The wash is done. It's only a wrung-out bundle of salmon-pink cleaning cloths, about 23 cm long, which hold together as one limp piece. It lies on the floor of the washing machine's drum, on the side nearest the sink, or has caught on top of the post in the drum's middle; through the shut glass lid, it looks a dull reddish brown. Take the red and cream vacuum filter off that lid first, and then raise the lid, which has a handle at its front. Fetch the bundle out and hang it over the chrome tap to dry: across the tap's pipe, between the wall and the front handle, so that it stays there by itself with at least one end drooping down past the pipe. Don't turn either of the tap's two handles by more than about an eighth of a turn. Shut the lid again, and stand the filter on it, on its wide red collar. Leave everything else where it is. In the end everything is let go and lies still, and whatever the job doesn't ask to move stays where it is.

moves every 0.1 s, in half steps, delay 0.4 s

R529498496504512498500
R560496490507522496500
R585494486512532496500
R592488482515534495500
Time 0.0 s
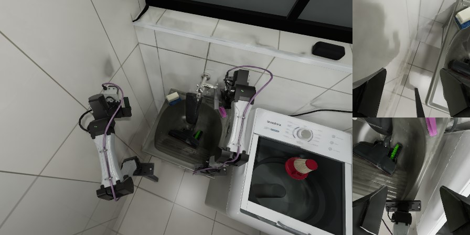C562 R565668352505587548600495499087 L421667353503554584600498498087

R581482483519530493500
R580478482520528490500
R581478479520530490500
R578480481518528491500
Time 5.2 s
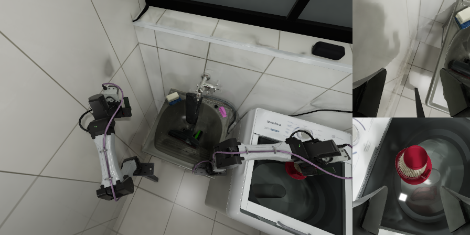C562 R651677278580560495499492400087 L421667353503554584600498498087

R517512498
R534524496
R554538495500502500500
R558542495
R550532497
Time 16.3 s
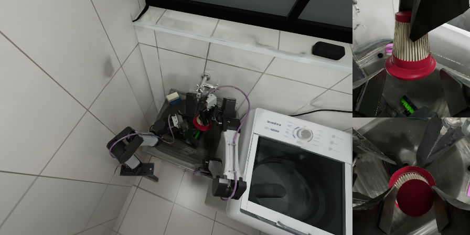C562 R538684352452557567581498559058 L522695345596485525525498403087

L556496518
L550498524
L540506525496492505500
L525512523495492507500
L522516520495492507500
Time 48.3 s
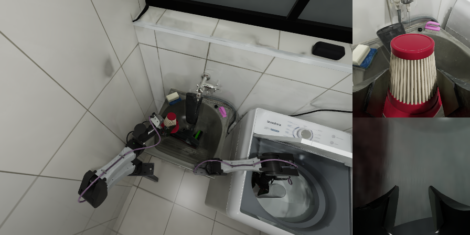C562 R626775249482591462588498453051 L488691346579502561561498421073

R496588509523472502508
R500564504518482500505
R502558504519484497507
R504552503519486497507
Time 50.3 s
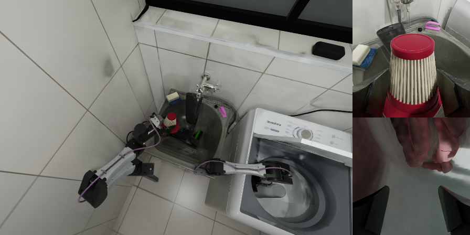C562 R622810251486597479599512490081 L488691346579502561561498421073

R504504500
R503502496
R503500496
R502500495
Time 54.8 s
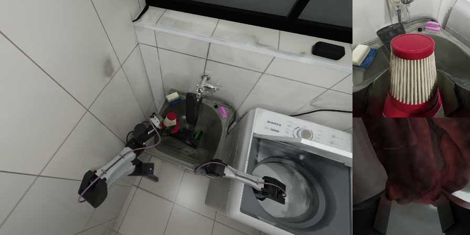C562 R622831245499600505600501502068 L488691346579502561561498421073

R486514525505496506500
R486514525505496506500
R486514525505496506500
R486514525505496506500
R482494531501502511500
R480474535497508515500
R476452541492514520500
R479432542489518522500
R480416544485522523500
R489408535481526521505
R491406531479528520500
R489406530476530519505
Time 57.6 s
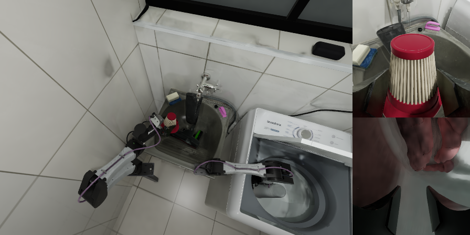C562 R618808255481597488595515472042 L488691346579502561561498421073

R503502501502500499505
R503502501502500499505
hold
R501502502502500499505
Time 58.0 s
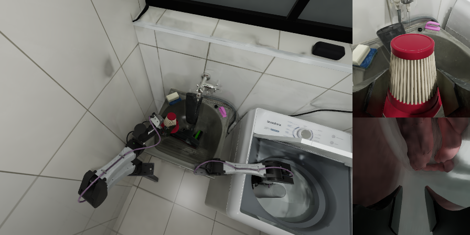C562 R618808255480597488595516472036 L488691346579502561561498421073

hold
R503502501502500499505
R503502501500500500505
hold
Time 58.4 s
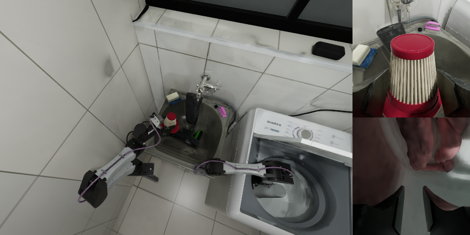C562 R618808255480597488595516472030 L488691346579502561561498421073

R503502501499500498505
hold
R503502501501500497505
R503502501501500497505
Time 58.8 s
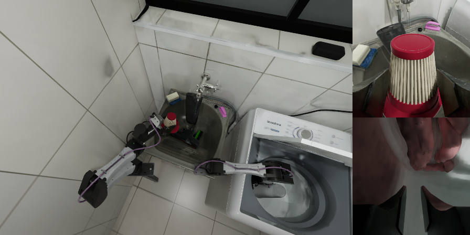C562 R618808255480597488595516473023 L488691346579502561561498421073

hold
R503502501499500498505
hold
R502502499499500498505
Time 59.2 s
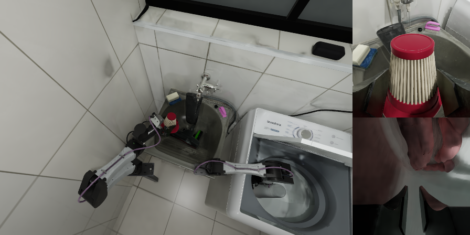C562 R618808255480597488595516473017 L488691346579502561561498421073

R503502501499500498505
hold
R500502500500500500505
hold
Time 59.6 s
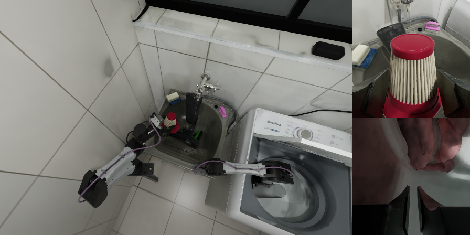C562 R618808255480597488595516473011 L488691346579502561561498421073

R497502499500500500505
R497502499500500500505
hold
R498502501500500500505
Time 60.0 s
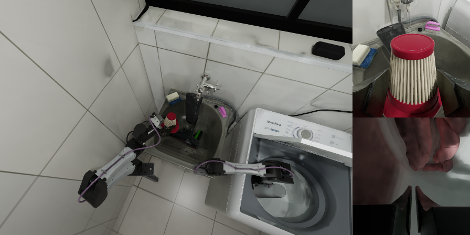C562 R619808255481597488595515473005 L488691346579502561561498421073

R498500501
hold
R496516500501504497540
R494530501502508495540
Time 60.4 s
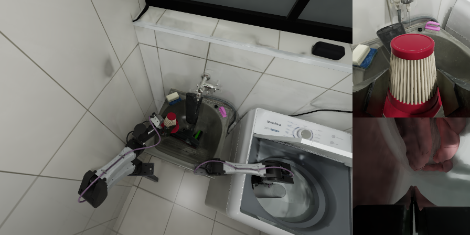C562 R619808255481597488595515473000 L488691346579502561561498421073

R492544502503510492540
R487554502503514492540
R480560501504516494539
R474560502504516495521
R474558502504516495500
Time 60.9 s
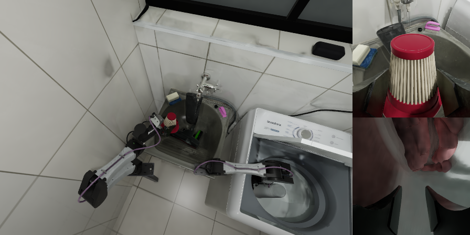C562 R620809255483598487595513472042 L488691346579502561561498421073

R474556502506516495500
R475554504506514495500
R473554505508512494500
R472554507509510495500
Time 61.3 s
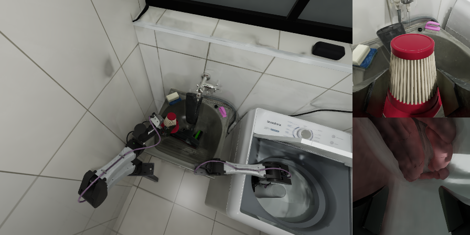C562 R620816255490599488594506468084 L488691346579502561561498421073

R471552510508510498500
R470548511507508501500
R470546511507506501500
R470544511505504502500
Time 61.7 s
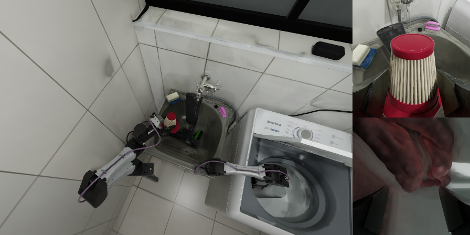C562 R621822254496599490593500462084 L488691346579502561561498421073

R469542509505504502500
R469534509505502504500
R465532511505502504500
R464534514505502506500
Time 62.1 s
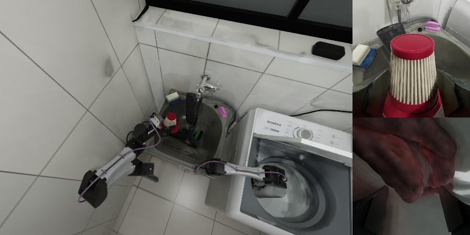C562 R621827254501600492592496460084 L488691346579502561561498421073

R463534515505502506500
R461536516505502509500
R458538519505502509500
R456538520505502511500
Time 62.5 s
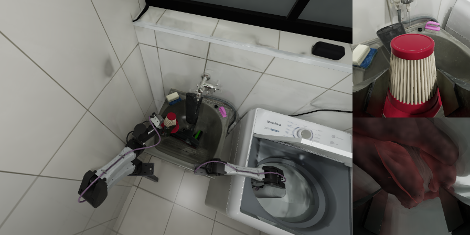C562 R621829254503600492591494460084 L488691346579502561561498421073

R455536518505502511500
R455532516505500511500
R455530516505500511500
R455530516505500511500
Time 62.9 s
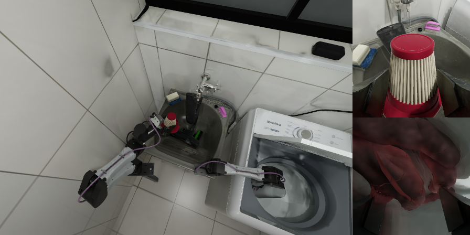C562 R621831254504600491591493459084 L488691346579502561561498421073

R453530517505500511500
R453530517505500511500
R453530517506500512500
R451530518506500512500
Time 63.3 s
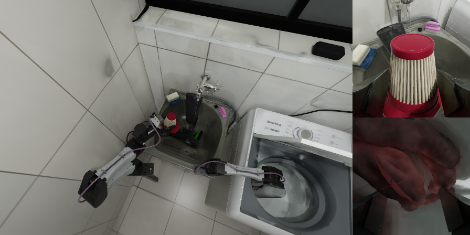C562 R621831254504600491591492458084 L488691346579502561561498421073

R451530518506500512500
R455530516505500511494
R455530516505500511494
R453530517505500511487
R451530518506500512487
R451530518506500512487
R451530518506500512487
R452528520506500512487
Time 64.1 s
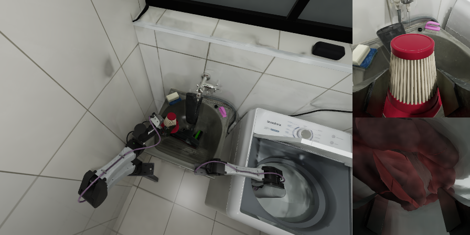C562 R621831254505599491591492458077 L488691346579502561561498421073

R454528519506500512487
R454526519506500512487
R455526518506500512487
R455526518506500512487
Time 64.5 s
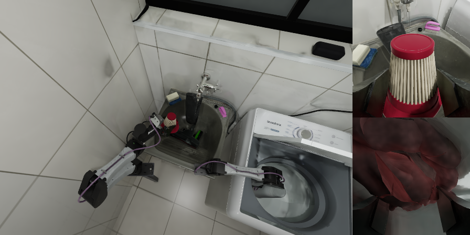C562 R621831254505599491590491458070 L488691346579502561561498421073

R455524518506500512494
R457522517506500512494
R457522517506500512494
R455522516506500512504
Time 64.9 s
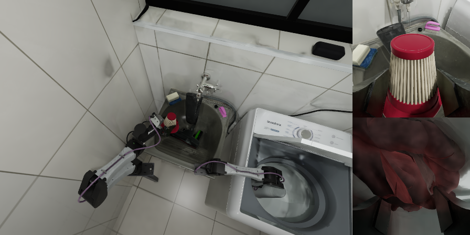C562 R621832254505599491591492458065 L488691346579502561561498421073

R456522516506500512500
R455522516506500512500
R456522516506500512500
R456522516506500512500
R457522517506500512500
R455522516506500512500
R456522516506500512490
R456522516506500512490
R456522516506500512490
R456522516506500512490
R456522516506500512490
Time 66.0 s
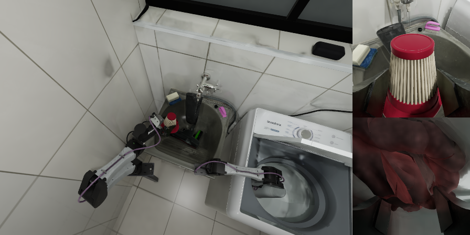C562 R621832254505599491591492458065 L488691346579502561561498421073

R456522516506500512490
R457522517506500512490
R456522516506500512490
R455522516506500512490
R456522516506500512490
R456522516506500512490
R455522516506500512490
R456522516506500512490
R464518514505500511490
R472514512505500509490
R479510508504500507490
R488506506503500505490
R493500504
R496494502502500504490
R499486503
R497478504
R497468504
R496460505504500507490
R495454503505500509490
R493452504504500512483
R493460504504500512483
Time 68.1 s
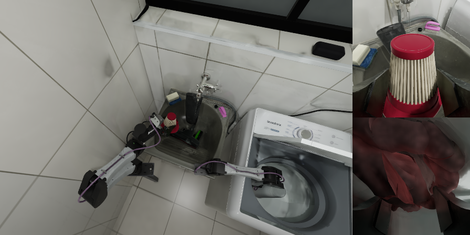C562 R621832254505599491591492459064 L488691346579502561561498421073

R489470505503500510483
R485478505503500510492
R485482505503500510492
R484482504503500510492
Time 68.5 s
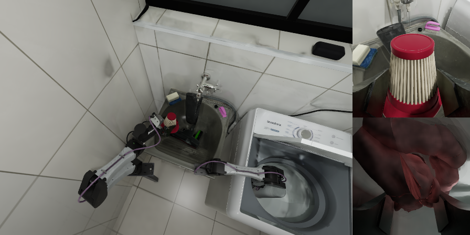C562 R622828254504600492591493458057 L488691346579502561561498421073

R485480505503500510490
R488482504502500508490
R490488503
R490496503
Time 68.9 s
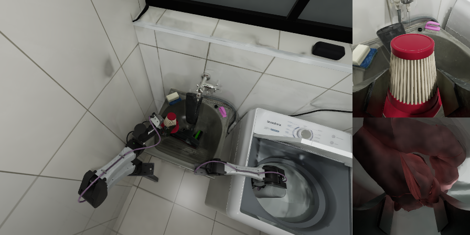C562 R622827254503600492591494458057 L488691346579502561561498421073

R490500503
R494500501
hold
hold
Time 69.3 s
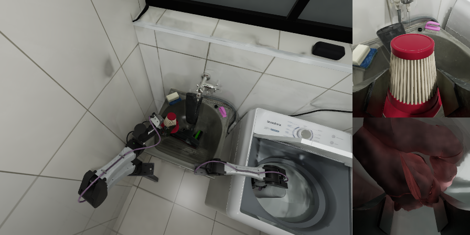C562 R622824255501600493591496458057 L488691346579502561561498421073

hold
hold
R505490504501500502490
R507478510501500506490
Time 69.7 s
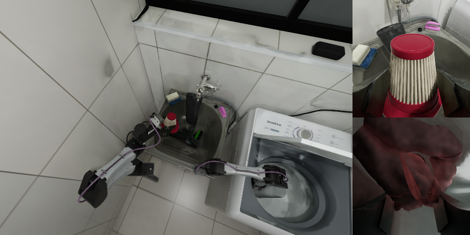C562 R620824255499600493591498458057 L488691346579502561561498421073

R507466514503502510490
R509460518502502513490
R510460520502502513490
R510462520500502513490
R515462517499502512490
R519460515500502509490
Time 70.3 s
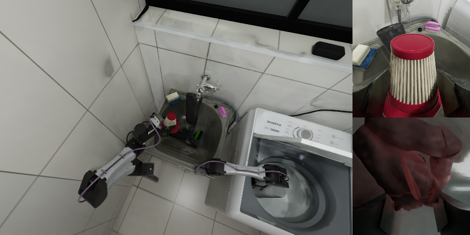C562 R620821256496600494590501457056 L488691346579502561561498421073

R521458514499502507490
R514456515497502508490
R513470512498502505490
R510482506
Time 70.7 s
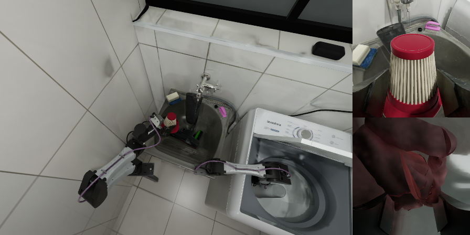C562 R620816259489599495590508457056 L488691346579502561561498421073

R507492501
R508496498
R511496499
R513496498
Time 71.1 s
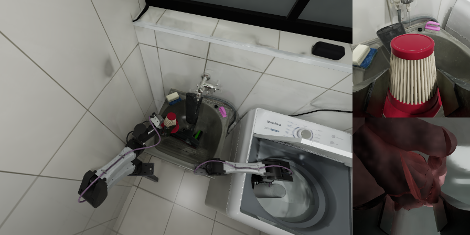C562 R621811261486599495589511456056 L488691346579502561561498421073

R513496498
R508498498
hold
hold
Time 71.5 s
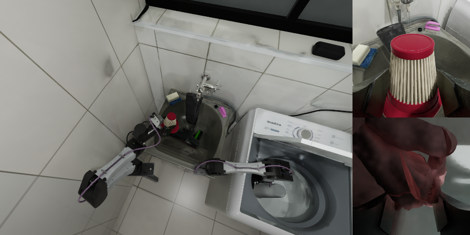C562 R621811261485599495589512455056 L488691346579502561561498421073

hold
hold
hold
hold
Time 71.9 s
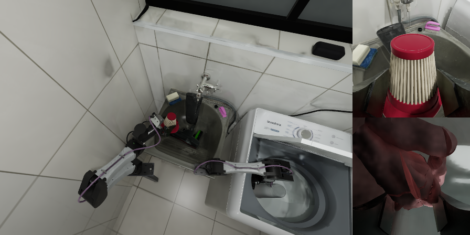C562 R622810261485599495589511455056 L488691346579502561561498421073

R507478505496504500490
R513458509493510499490
R520436508490516498490
R521424503489522497490
R513422495488528499490
R502424490487532502490
R494426488488534504490
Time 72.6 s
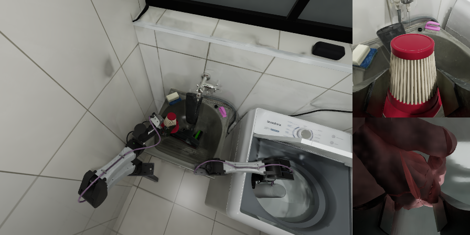C562 R623807263485599495588511454056 L488691346579502561561498421073

R493424486491536505490
R495422485493538504490
R495422487495540503490
R496422488499542503490
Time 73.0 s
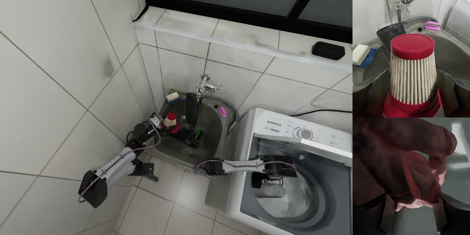C562 R628795263487599493582507443055 L488691346579502561561498421073

R497424495504542503490
R504426503507538501490
R511428512510536497490
R517430520512534496490
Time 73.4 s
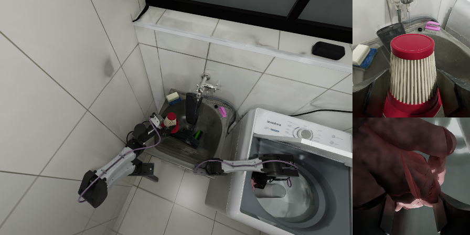C562 R629783262486599492572505430055 L488691346579502561561498421073

R522432525513534495490
R527434527515532495490
R528436528515530495490
R527436527515530495490
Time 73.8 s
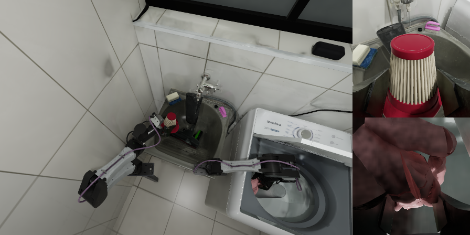C562 R631772262487599496559505419055 L488691346579502561561498421073

R527434527515532495490
R529430526513532495490
R530428523512534496490
R533422521512538496490
